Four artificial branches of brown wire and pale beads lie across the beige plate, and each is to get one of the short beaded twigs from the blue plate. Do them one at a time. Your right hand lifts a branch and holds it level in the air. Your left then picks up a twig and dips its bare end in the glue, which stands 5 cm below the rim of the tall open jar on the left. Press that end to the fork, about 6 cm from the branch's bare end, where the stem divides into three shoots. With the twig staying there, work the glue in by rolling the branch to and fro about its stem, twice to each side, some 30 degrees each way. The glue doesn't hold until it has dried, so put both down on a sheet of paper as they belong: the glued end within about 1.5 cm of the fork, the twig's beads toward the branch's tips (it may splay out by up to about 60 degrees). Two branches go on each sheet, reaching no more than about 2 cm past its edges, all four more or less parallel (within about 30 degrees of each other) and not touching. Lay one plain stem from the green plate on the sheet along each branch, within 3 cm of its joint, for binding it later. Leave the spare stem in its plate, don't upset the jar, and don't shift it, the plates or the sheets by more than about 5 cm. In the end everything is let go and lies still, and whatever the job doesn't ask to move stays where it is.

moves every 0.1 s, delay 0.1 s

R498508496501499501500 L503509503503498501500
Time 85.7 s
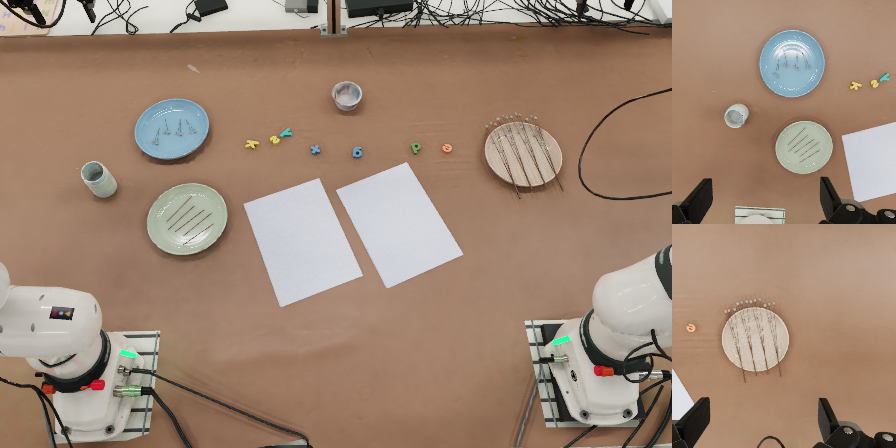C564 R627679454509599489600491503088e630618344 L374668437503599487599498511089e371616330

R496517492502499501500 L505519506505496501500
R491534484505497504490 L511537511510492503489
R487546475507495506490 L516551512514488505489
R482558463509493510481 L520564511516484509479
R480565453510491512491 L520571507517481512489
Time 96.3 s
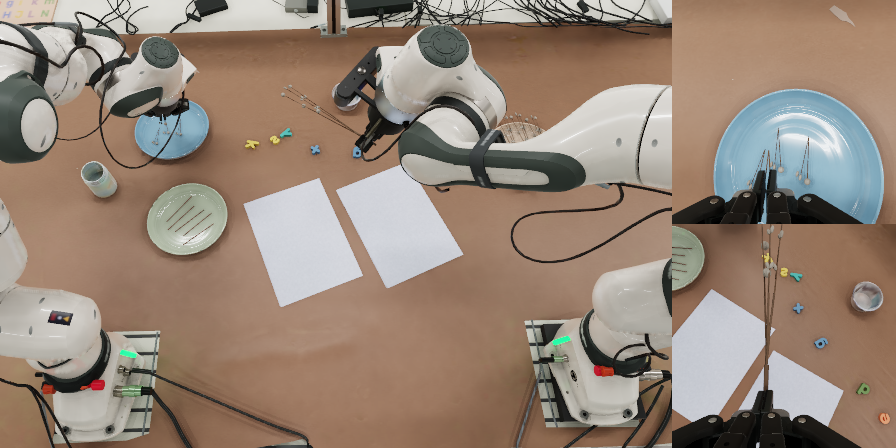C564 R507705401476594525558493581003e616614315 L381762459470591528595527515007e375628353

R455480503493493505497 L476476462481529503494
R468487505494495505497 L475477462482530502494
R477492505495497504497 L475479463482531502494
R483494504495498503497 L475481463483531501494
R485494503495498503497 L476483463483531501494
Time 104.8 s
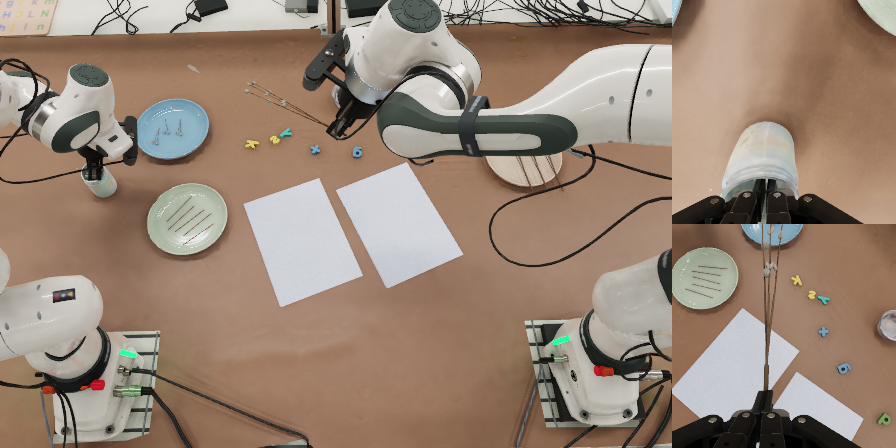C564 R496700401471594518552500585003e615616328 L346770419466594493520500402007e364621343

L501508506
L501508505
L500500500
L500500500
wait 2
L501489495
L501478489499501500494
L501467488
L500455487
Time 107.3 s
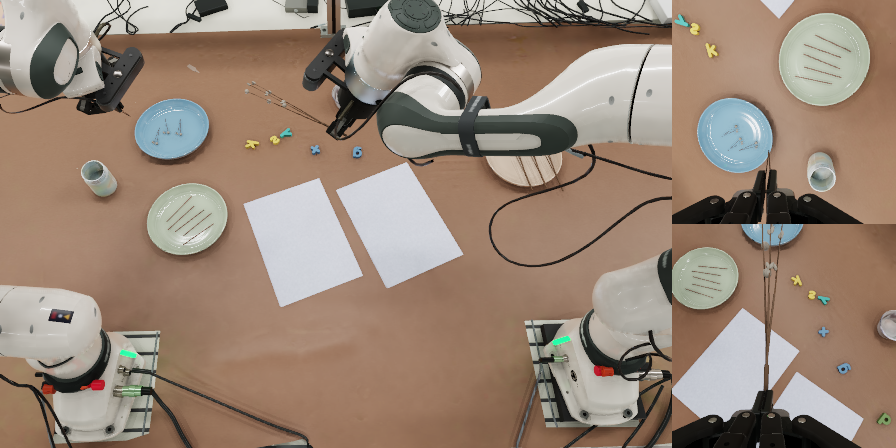C564 R496700401471594518552500585003e615616328 L388703422502599516452515414007e370613294

L579456487495533483494
L585467487494533484494
L588476490493533484494
L591486493492532485494
L592491496490532485494
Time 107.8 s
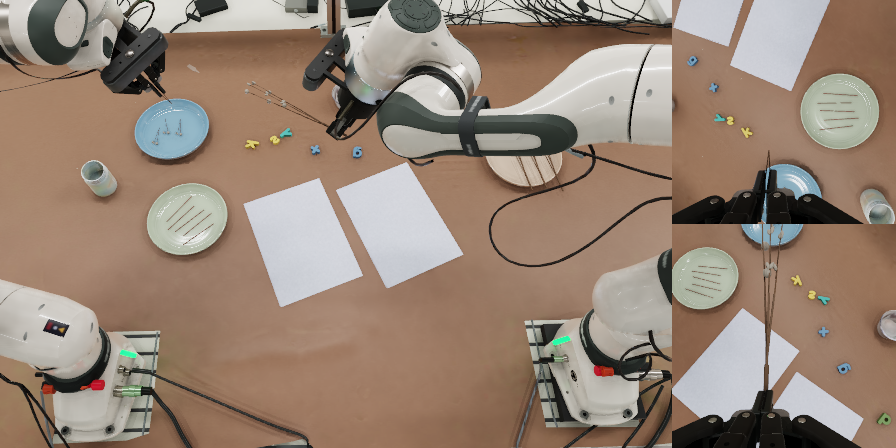C564 R496700401471594518552500585003e615616328 L417691418524597507427522436007e369613299

L593493498489531486494
L593492499489531487494
L593490499488531487494
L594488498488531487494
L594487497487531488494
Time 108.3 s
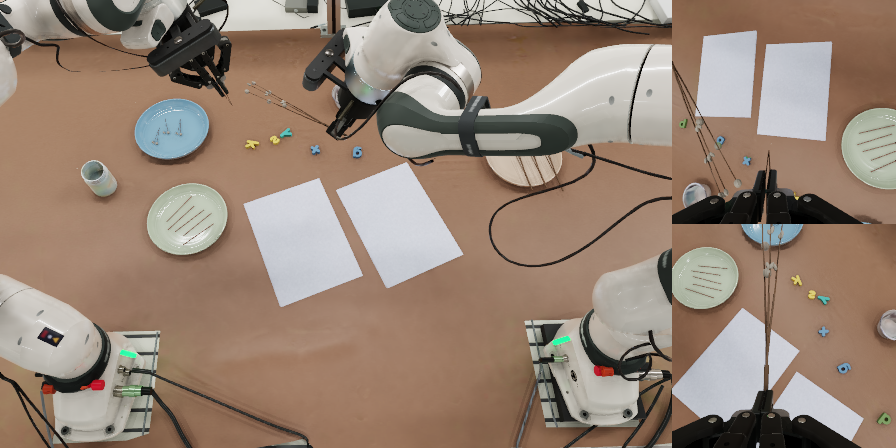C564 R496700401471594518552500585003e615616328 L448690417535592484412527461007e376614318

L595486498486531489494
L592487498486530490494
L589488499486529490494
L573497498488524491494
L558506496490519491494
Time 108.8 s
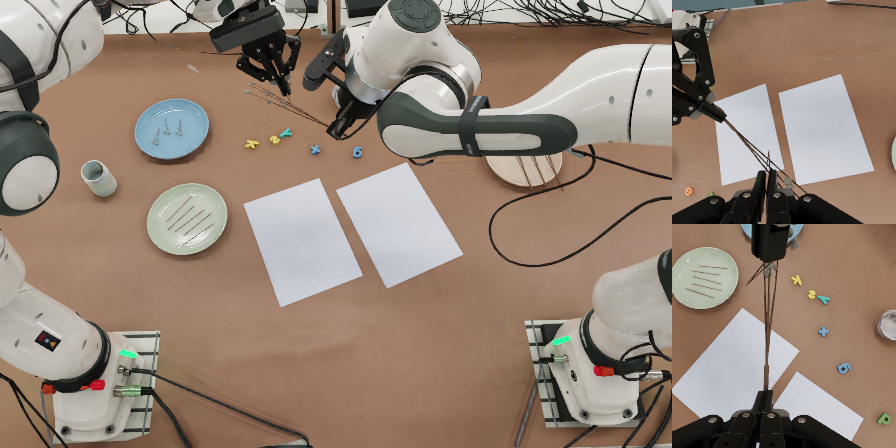C564 R496700401471594518552500585003e615616328 L478691416531586460405528486006e390623340

L537508495493513492494
L522505493495509492494
L511494492497507493494
L506485491498505493494
L506481492499504493494
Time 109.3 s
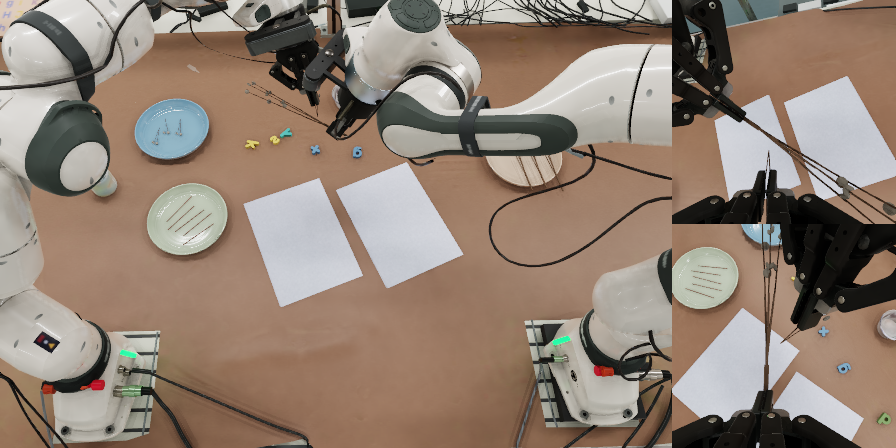C564 R496700401471594518552500585003e615616328 L486699417529584453405529492006e397632351

L505481491498504493494
L505482491498504493494
L505482491498504493494
L503484492499503495494
L500488494499502497494
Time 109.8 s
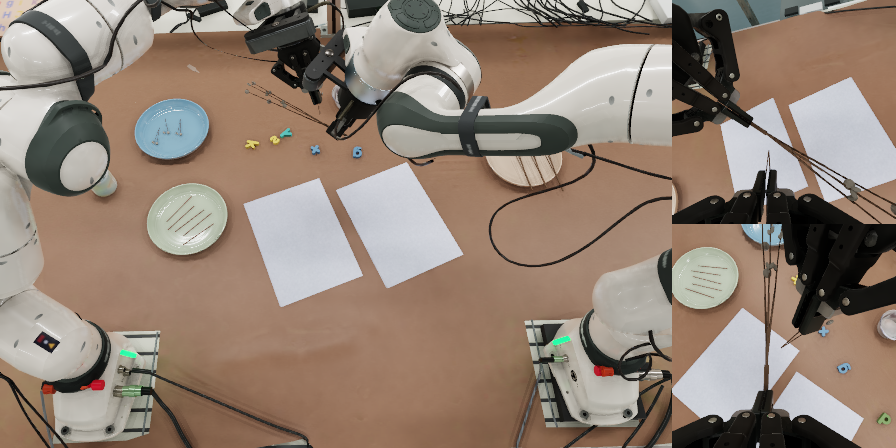C564 R496700401471594518552500585003e615616328 L488696416531582452406533495006e397632351

L499493496
L498497498
hold
L499502499
L500503499
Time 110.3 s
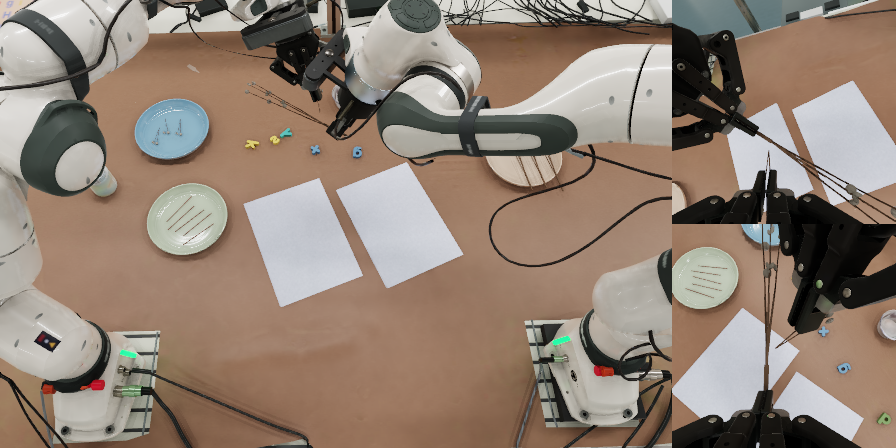C564 R496700401471594518552500585003e615616328 L487693415532581451406535496006e397631350

L500503499
L500503499
L500503499
hold
hold
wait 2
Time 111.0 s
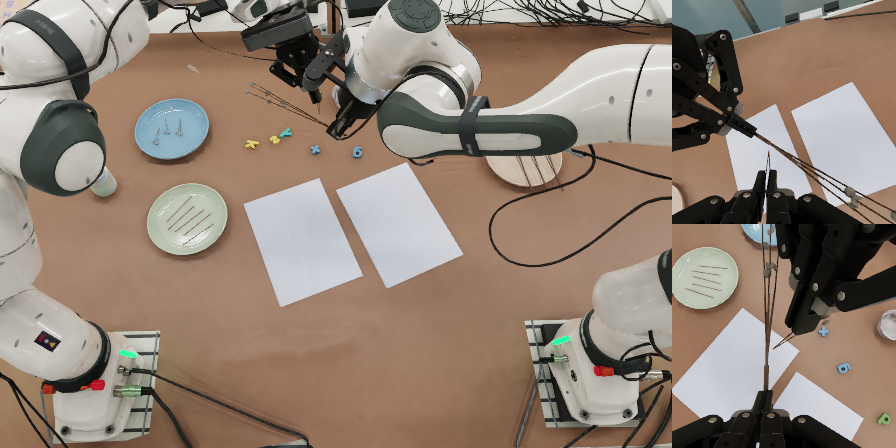C564 R496700401471594518552500585003e615616328 L487694415532581451406534495006e396631350

hold
L501500494
L501500486
L501500484
L500500485
L499502490
L498503495
L499505499
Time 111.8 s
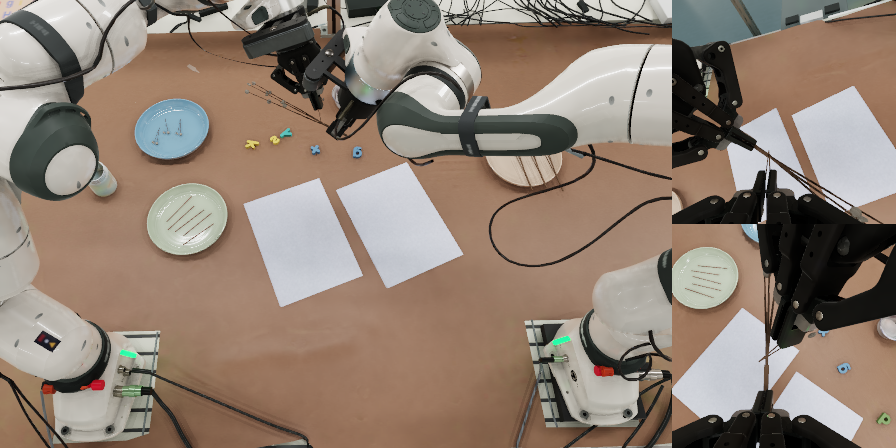C564 R496700401471594518552500585003e615616328 L488695411532581451406534495006e396629348

L499506501
L500506502
L501505503
L501505503
L501505503
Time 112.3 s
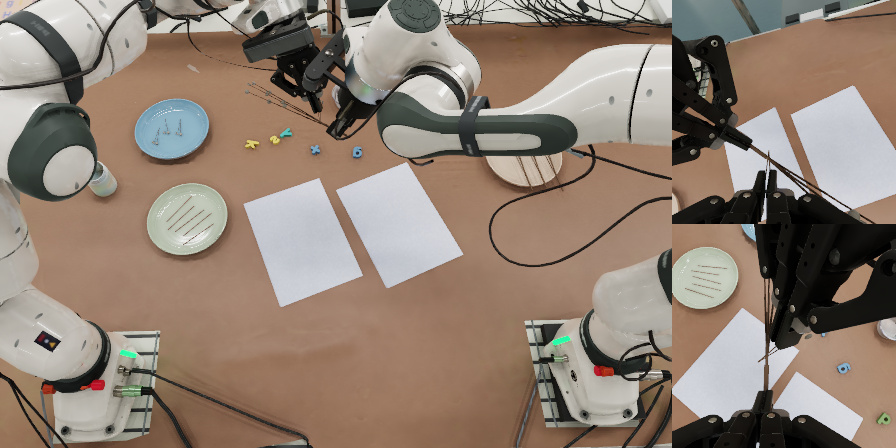C564 R496700401471594518552500585003e615616328 L488697411532581451406534495006e395629347

L501504503
L501504503e497502504
L501503503e497502504
L500503503
L498503504
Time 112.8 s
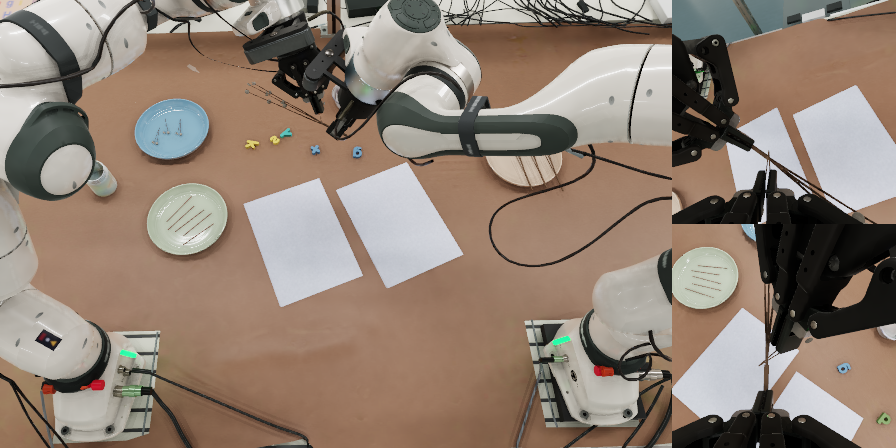C564 R496700401471594518552500585003e615616328 L488697410533580450407535495006e395628348

L498504505
L498504504
L499504504
L499503503
L500502503
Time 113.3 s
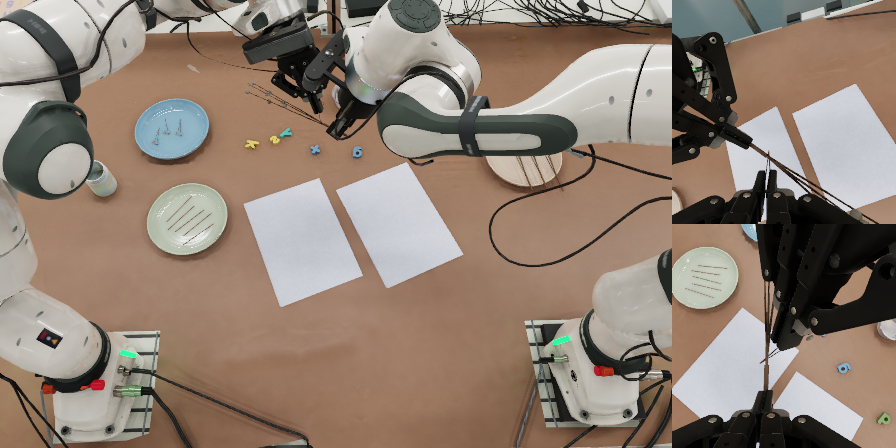C564 R496701401471594518552500585003e615616328 L488697411533581451406535495006e394628348

L500502503
L500502503
L500501502
L500501502
L500501502
L500501502
L500501502
L500501502
L500501502
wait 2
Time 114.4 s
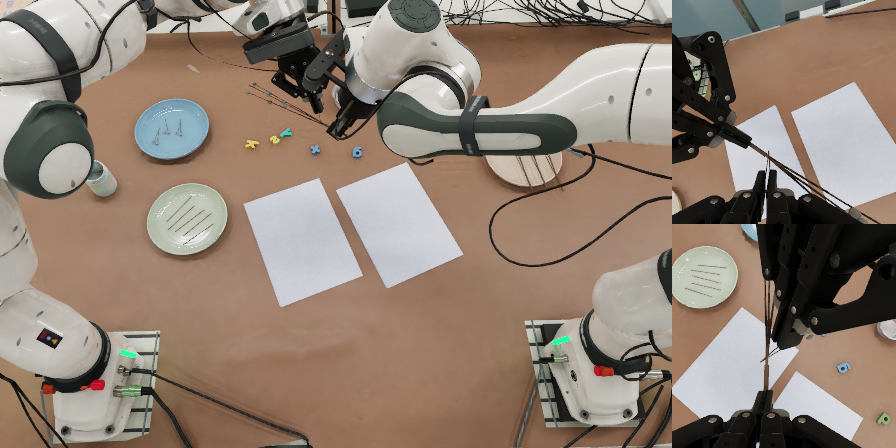C564 R496701401471594518552500585003e615616328 L488698411532581451406535495006e395629348

hold
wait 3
R503499499497501502497 L500499500
R506499500494502503497 L500497500
R504500498486505509497 L500497500
R503501496480507514497 L500497499
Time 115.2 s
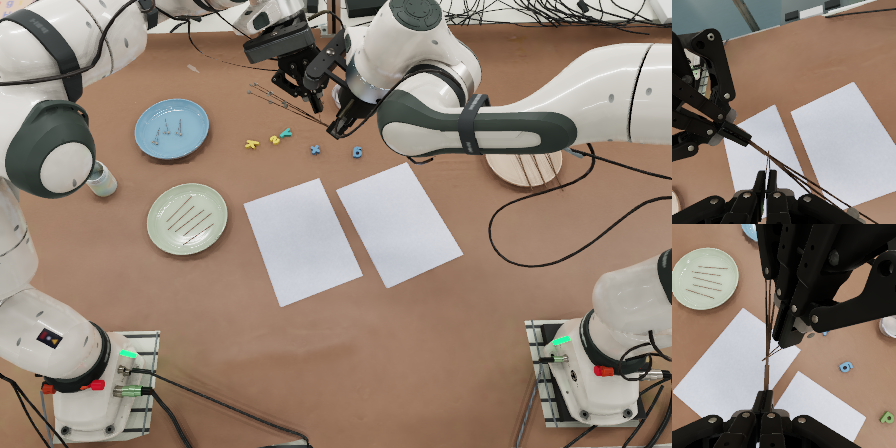C564 R496701401469594514555506583003e616616329 L488698412532581452406534495006e395629349

R502501497476508518497 L500497498
R501502497475508519497 L501497498
R501502498478507518497 L501497497
R501501498481507517497 L501498497
R502502500487505513497 L501498497
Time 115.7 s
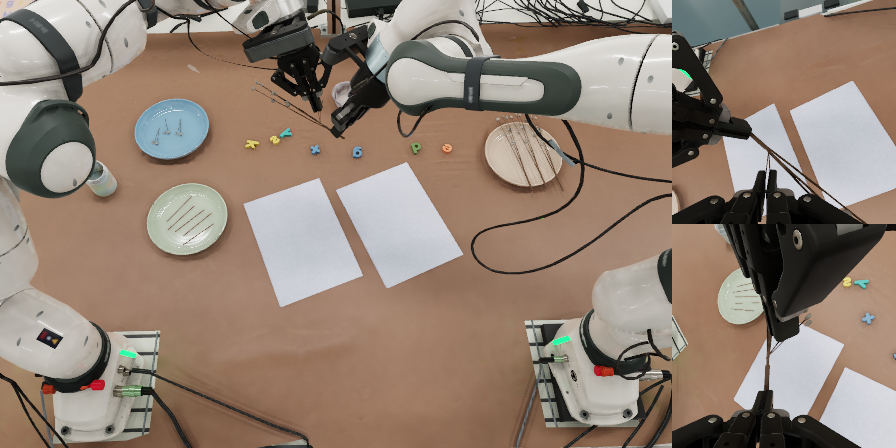C564 R495700399450586491558542570003e616616330 L488698412532582452406534495006e395629349

R502502501491503510497 L501498497
R500500502497501505497 L501498497
R497497502502500501497 L501498497
R498498503507498496497 L501498497
R499498504512496492497 L502498497e495500502
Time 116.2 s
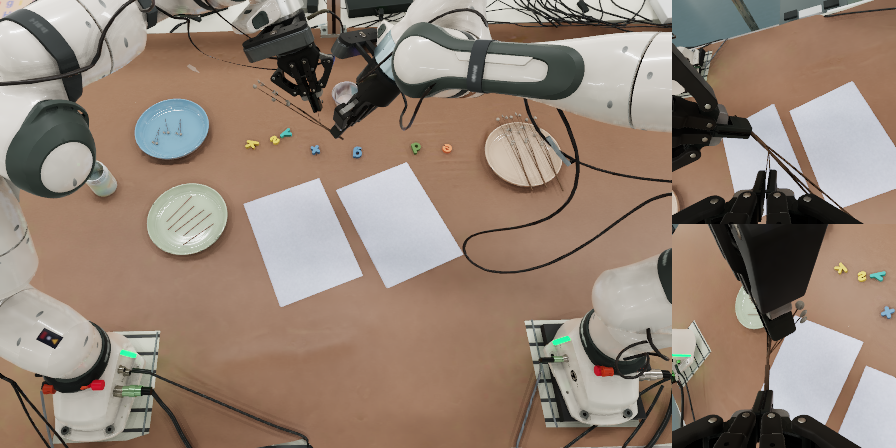C564 R495700399446583488557547567003e617616330 L487698412532582452406534496006e394629349

R500499505518494487497 L502498498e494500503
R501500506521493485497
R503501507526491482497
R505503508529490481497 L499502502
R508505507531490480497 L500502501
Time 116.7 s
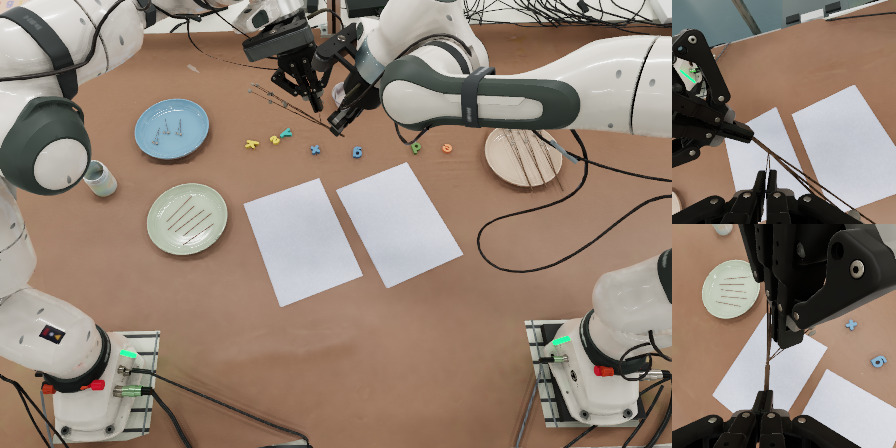C564 R495699400466594509555513582003e616616329 L488697411533581451406535495006e393629350

R510507505532489480497 L500502500
R510506505532489482497
R510505505531489483497
R509504504528491485497
R509503503525492487497
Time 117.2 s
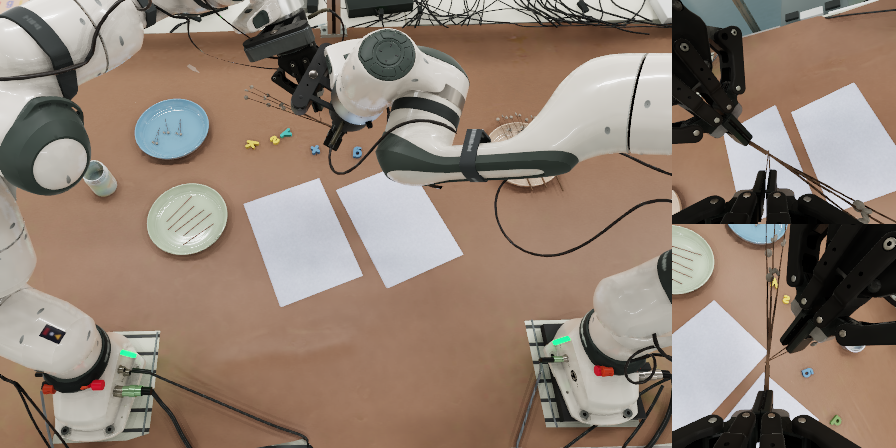C564 R496699402483588543541466585003e614616327 L488697412532581451406534495006e393629350

R507503502519493490497
R506503501515494493497
R504502502506496496497
R502501503500497499497
R501502503493500502497
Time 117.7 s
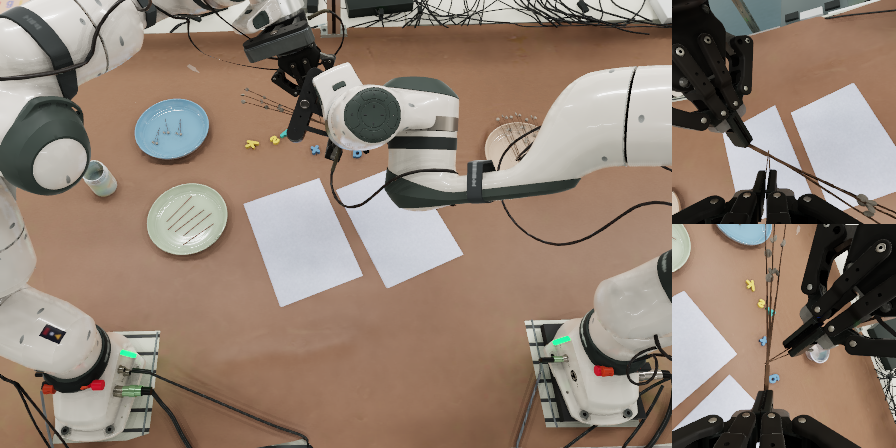C564 R496700403486581556534450580003e614616326 L488697411532581451406534495006e393629350

R499502503488501505497
R498503501481503509497 Le495500503
R496504500476505512497 Le495500503
R496504500472506515497
R495504500470507517497 L499500501
